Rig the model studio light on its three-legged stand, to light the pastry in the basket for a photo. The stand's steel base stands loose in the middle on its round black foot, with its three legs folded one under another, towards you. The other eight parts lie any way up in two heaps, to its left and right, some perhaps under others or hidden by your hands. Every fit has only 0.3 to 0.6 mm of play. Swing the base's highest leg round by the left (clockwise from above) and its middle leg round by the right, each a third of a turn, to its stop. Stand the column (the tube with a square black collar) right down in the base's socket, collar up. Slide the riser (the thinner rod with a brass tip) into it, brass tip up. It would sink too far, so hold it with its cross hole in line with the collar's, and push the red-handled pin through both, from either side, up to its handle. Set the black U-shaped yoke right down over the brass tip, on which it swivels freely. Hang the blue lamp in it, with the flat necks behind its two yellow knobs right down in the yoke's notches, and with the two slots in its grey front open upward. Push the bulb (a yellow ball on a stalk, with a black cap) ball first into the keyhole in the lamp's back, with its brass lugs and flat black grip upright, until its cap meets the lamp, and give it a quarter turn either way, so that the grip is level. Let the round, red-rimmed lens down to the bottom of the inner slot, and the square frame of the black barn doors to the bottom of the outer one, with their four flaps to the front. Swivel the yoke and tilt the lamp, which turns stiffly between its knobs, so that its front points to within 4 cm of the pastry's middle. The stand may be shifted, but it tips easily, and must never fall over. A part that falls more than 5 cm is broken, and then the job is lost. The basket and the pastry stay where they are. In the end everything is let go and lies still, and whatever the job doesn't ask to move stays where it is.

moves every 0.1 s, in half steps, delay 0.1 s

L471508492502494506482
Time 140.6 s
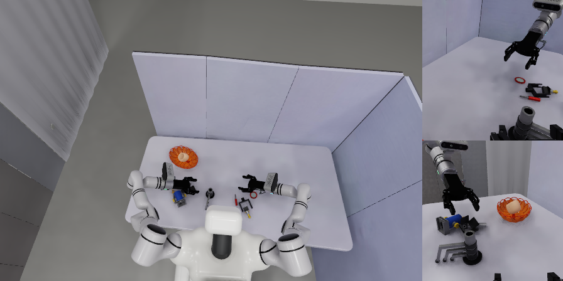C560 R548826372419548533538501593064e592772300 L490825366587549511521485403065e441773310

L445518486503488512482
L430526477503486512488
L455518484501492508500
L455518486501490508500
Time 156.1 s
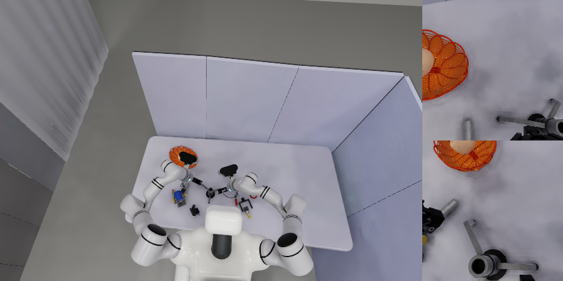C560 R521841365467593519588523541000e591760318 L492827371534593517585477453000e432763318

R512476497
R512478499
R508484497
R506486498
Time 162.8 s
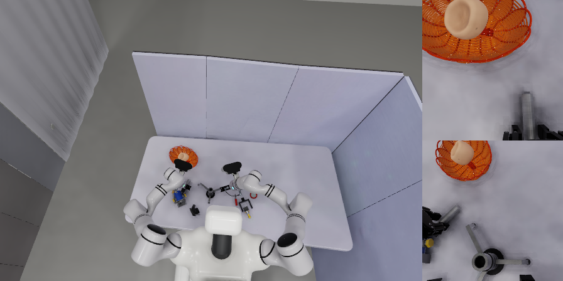C560 R524832364468593519589523538000e595757319 L472849372508598520592500462030e434768313

L502502500502502502476e508506495
L504500500500500500486
L500502498500500500492
L500502500500500500492
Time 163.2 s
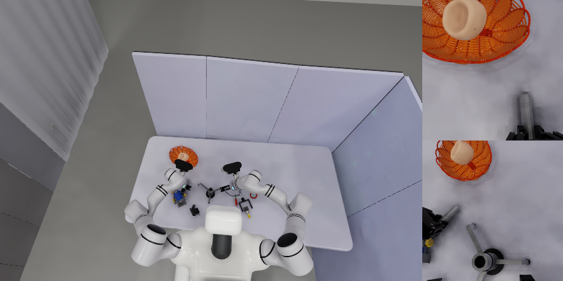C560 R524832364468593519589523538000e595757319 L472850372508598520592501461016e435769313

L500502500500500500492
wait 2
L500478500
L500456500
L500442504
L498442502
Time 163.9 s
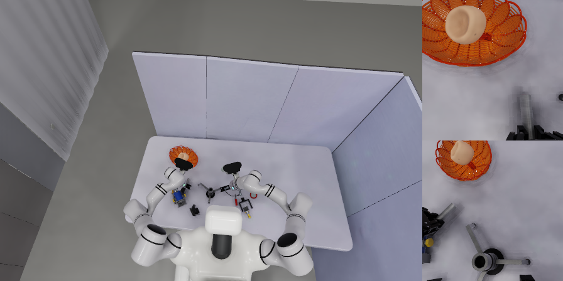C560 R524832364468593519589523538000e595757319 L472844372508598520592501461016e434768314

L498464502
L500488502
hold
hold
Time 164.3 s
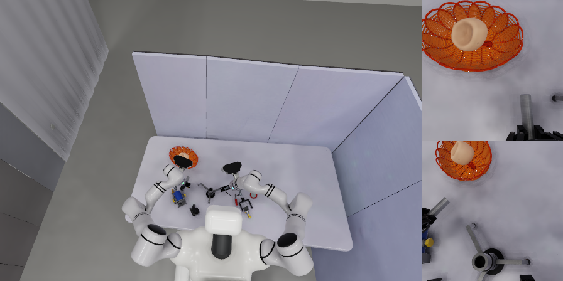C560 R524832364468593519589523538000e596758317 L472839372508598520592501461016e433766315

hold
R517514481507500508500 L506496500502492494490
R533526459513502515500 L510494497501482488490
R552540444513506517500 L512494497501478484490
R537526465509506511500 L508496497501486490490
R535526465509504511500 L510496497501488490490
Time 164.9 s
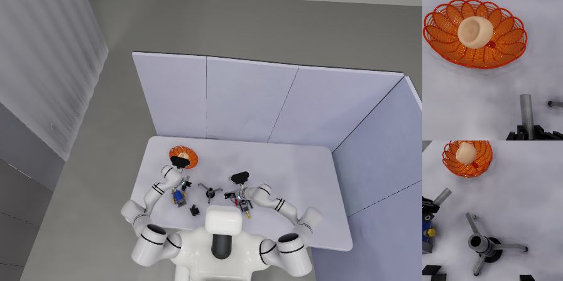C560 R529836357459587527587528540000e606762303 L474838372512597522596494471016e432768312

R535526459513502515500 L512494497501484486490
R550540444511506515500 L512492497501480484490
R535526465509506511500 L508496497499486490490
R519512484502504504500 L514494497499482486490
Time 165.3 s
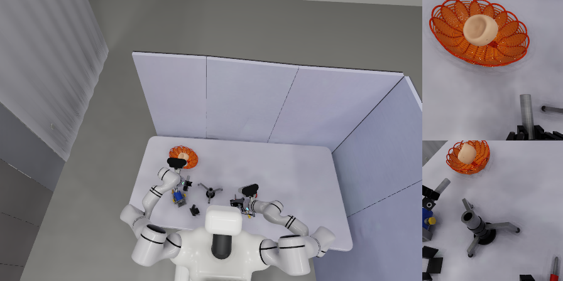C560 R536841349452580535585533541000e614764286 L475836372518595524597486482016e432770309

R506502498 L518490497498472478490
Re495504492 L521488492498468474490
L519490492496470474490
L522490494496470472490
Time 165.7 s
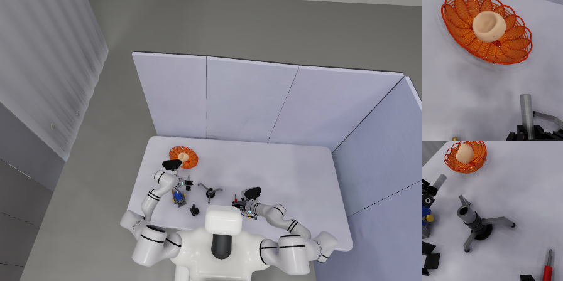C560 R537842348451579536585533541000e615764282 L479834371527592528596472501016e432772304

L522488494494470472490
L521488492494470472490
L522488494494470472490
L522488494492472473490
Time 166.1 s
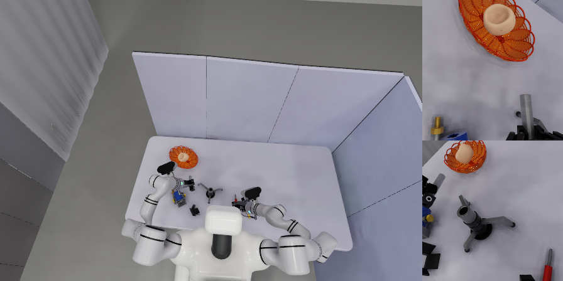C560 R537842348451579536585534541000e614764281 L483832370538587531586455523016e434776298

L522486494490472471490
L522486496490472471490
L522488494490474471490
L522486494488474471490e498504476
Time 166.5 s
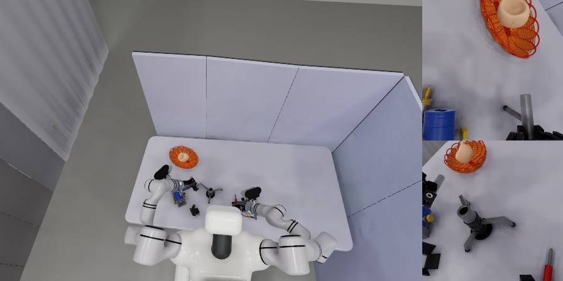C560 R537842348451579536585534541000e614764281 L487829369548581534569441542016e437778292

L520488494486474471490e492502479
L518488497488476473490
L518488497486476471490
L520488494484476469490
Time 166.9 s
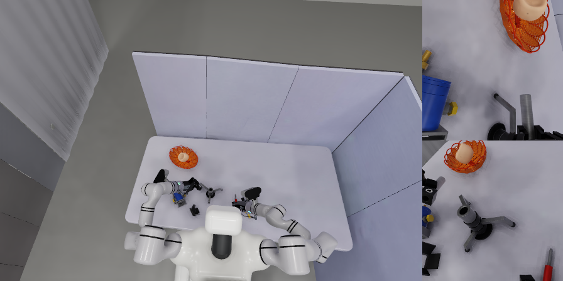C560 R537842348451579536585534541000e614764281 L491826368558573536547434559016e437779288

L520488494484476469490e496500478
L522488494484478469490e490498479
L516488495484480471490
L516488497482478471490
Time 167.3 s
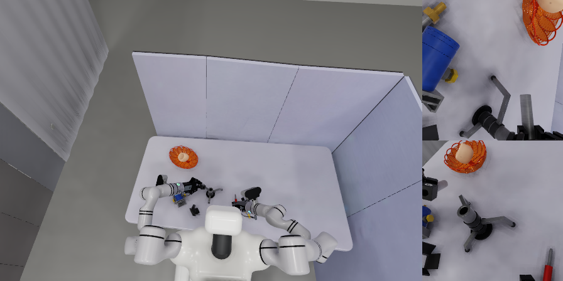C560 R537842348451579536585534541000e614764281 L495824367567564538522435573016e438780284

L520486496480480470490
L522486494480482470490e493498487
L520486494480482470490e487496485
L516488495480482470490
